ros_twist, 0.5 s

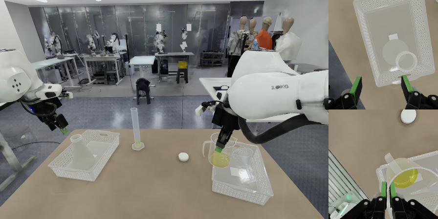R 368 -234 211, 11 13 -98, 84 -54 3, 4. L 486 435 211, 19 -7 -98, -37 -93 -1, 69. Camera -74 -36 591, 90 1 -45, 1 -100 -1

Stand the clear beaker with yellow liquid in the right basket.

right_twist: {linear: {x: -0.047, y: -0.124, z: -0.042}, angular: {x: 0.00, y: 0.00, z: 0.01}}
right_gripper: {position: 0.000}
left_twist: {linear: {x: 0.000, y: 0.000, z: 0.000}, angular: {x: 0.00, y: 0.00, z: 0.00}}
left_gripper: {position: 0.068}
